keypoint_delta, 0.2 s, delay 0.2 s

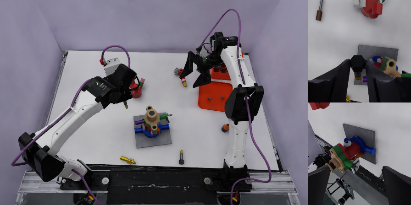R 161 769 576, -66 75 4, 75 66 -6, 81. L -127 716 464, -9 73 68, 95 -14 27, 24. Camera 965, 0 86 51, 100 0 0

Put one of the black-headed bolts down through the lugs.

R500500500497498500504503499 L510508458506447535549439558
